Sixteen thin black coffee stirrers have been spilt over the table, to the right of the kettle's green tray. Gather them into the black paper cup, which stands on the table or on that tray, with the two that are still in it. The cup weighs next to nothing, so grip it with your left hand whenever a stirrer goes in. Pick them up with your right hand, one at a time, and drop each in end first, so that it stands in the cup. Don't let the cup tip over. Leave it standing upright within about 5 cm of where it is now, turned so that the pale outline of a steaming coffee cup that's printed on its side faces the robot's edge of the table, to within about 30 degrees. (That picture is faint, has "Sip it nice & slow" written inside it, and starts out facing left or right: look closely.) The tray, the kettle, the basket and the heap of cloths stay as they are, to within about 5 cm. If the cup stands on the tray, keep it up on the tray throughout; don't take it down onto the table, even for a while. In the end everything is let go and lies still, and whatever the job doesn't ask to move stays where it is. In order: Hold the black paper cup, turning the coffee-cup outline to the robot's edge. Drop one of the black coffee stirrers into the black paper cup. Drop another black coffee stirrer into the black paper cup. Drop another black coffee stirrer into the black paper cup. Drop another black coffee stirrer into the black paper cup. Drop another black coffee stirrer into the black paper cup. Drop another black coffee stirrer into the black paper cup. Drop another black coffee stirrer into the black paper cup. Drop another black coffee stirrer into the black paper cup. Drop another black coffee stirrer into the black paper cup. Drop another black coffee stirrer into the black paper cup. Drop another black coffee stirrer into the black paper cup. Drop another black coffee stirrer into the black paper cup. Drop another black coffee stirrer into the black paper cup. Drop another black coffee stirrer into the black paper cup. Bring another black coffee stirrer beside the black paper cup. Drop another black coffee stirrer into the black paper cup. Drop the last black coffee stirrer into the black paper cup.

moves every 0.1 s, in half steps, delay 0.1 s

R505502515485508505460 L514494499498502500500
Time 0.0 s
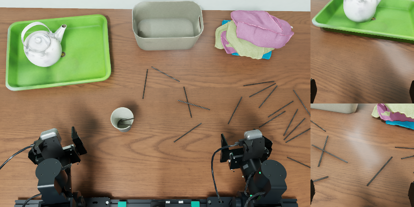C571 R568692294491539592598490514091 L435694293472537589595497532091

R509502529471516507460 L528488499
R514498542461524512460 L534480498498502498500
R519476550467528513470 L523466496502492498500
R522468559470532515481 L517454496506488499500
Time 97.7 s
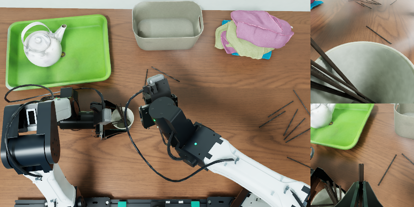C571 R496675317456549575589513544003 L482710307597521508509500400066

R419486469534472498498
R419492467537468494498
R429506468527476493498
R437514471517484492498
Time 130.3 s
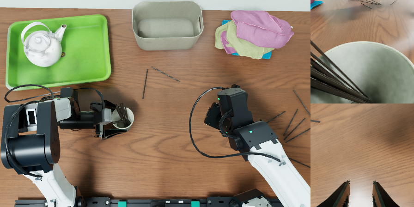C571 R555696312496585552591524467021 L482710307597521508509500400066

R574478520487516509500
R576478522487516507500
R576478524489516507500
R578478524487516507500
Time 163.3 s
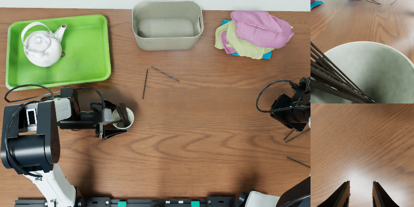C571 R603696311498597526583516447021 L482710307597521508509500400066

R597490512482522498500
R597492510482522498500
R598492508478524496500
R600494506476528498500
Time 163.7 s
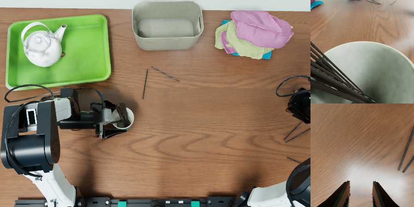C571 R616697313498599514577510436021 L482710307597521508509500400066

R600502506480524496500
R596506504488522495500
R583506499492516495500
R557500498496512496500
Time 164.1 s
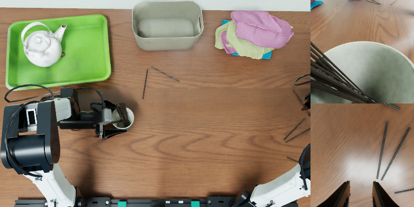C571 R631699314499600503570503428021 L482710307597521508509500400066

R536508498498506496500
R523516496
R519522494
R515526488
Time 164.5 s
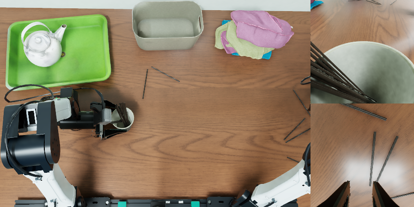C571 R635700314501600503568502426021 L482710307597521508509500400066

R510528485
R509528487
R509528487
R509528487
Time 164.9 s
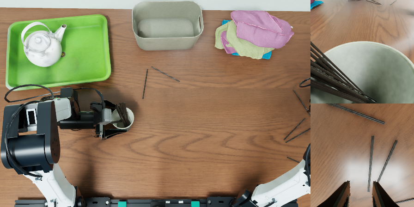C571 R636703314501600503567501426021 L482710307597521508509500400066

R509526487
R507520489
R507514489
R507510489
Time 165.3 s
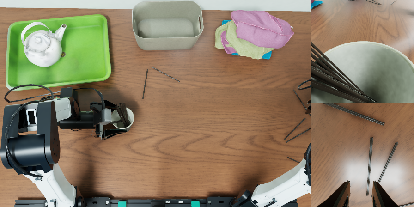C571 R636706313501600503567501426021 L482710307597521508509500400066

R507510491
R507510491
R507510491
R505508490
R503506494
hold
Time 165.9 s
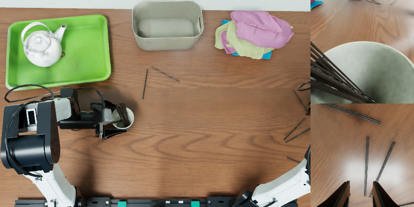C571 R637707312501600502567501426021 L482710307597521508509500400066

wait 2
R506530501
R512554499
R507554495
R501550492
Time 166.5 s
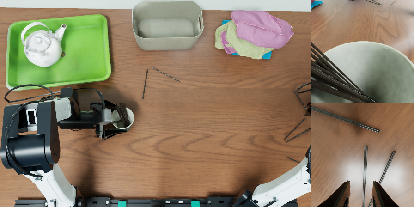C571 R639713312501600502567501426021 L482710307597521508509500400066

R500540498
R500534500
R498532498
R498526498
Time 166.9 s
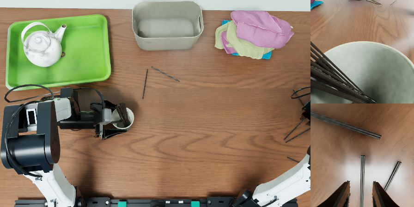C571 R639720312501600502567501426021 L482710307597521508509500400066

R498520498
R498518498
R498516500
R498516498498502502500
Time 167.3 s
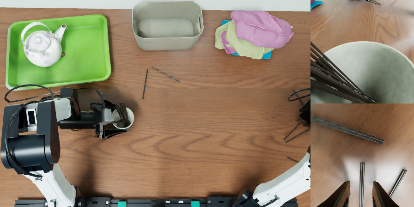C571 R639724312501600502567501426021 L482710307597521508509500400066

R496514498
R496516498498502504500
R496516496
R496518496
R496518496
R496518496
R496518496496502504479
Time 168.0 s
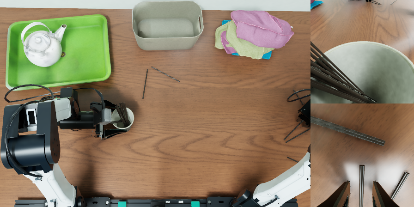C571 R639725312501600501567501426021 L482710307597521508509500400066

R496518496496502504479
R495518493496502504494
R495518493496502504500
R495518493496502504500
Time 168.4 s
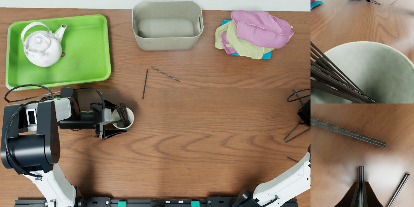C571 R639725312501600502567501426003 L482710307597521508509500400066

R495518493496502504500
R495518493496502504498
R495518493496502504498
R495518493496502504498
R495518493496502504498
R495518493496502504498
R495518493496502504498
R495518493496502504498
R495518493496502504498
R495518493496502504498
R495518493496502504498
R495518493496502504498
R495518493496502504498
R495518493496502504498
R496490496498502502498
R500464498498502500498
R502424502510492497498
R509386511525480495498
R480366522539472490498
R441364528547466489498
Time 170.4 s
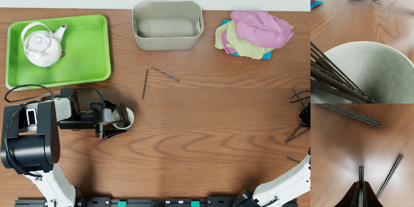C571 R638719309498600502570502428003 L482710307597521508509500400066

R409392521543466494498
R399422522536468498498
R401440522530470501498
R401444520528474501498
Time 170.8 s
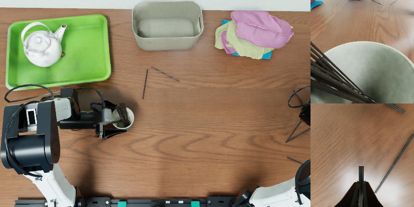C571 R627705309502598520579511440003 L482710307597521508509500400066

R403440520530476499498
R403440520530476499498
R404442518528478501498
R402446516528478503498
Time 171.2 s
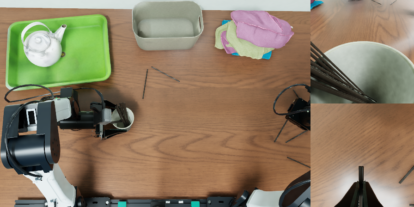C571 R613699310500595530586516452003 L482710307597521508509500400066

R400450514526480503498
R400450514526482503498
R400452512526484503498
R402454510526486505498
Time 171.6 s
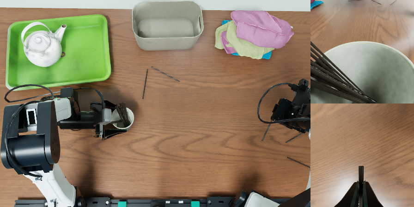C571 R599693311497592540592518465003 L482710307597521508509500400066

R401456506523486506498
R401458506523486506498
R401460504521486506498
R403462502521488506498
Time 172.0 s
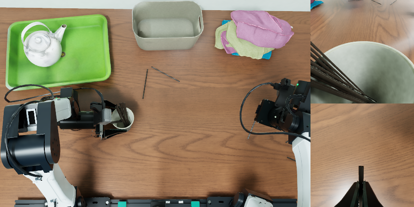C571 R584688312493587549595521477003 L482710307597521508509500400066

R405464502520490504498
R409466501520490504498
R412468499520492504498
R414468497520492502498
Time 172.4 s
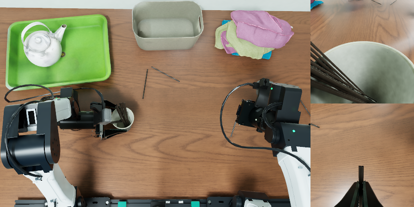C571 R568685313486582556597523490003 L482710307597521508509500400066

R414468495518494502498
R416470495518494502498
R418470497518494504498
R420472498518494504498
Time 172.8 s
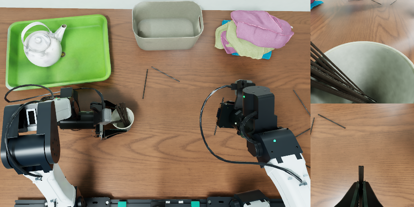C571 R553682313481576562597523502003 L482710307597521508509500400066

R420472498520494504498
R420474496520494502498
R422478496518494502498
R422480498516492502498
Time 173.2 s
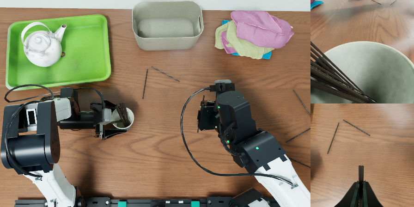C571 R538678313475569568597522513003 L482710307597521508509500400066

R422482498516492502498
R420480498518492502498
R418476497520490502498
R418474499520490502498
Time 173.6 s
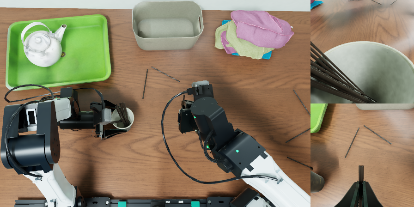C571 R524677312469563571595520523003 L482710307597521508509500400066

R418472499520488502498
R416468499522486502498
R411462501526484503498
R407458500526482503498
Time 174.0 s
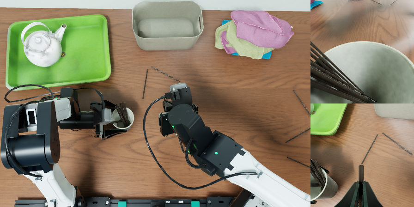C571 R511678312464557574593517533003 L482710307597521508509500400066

R407458500528480501498
R405456500530478501498
R403456500532474499498
R404460498532472499498
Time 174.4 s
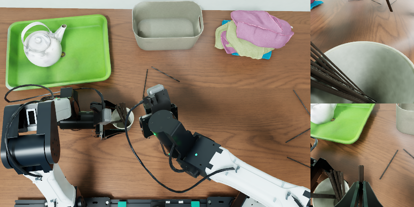C571 R496677312455548576589511545003 L482710307597521508509500400066

R402466498534470498498
R400470494532470497498
R416478491522476498498
R433484491514484499498
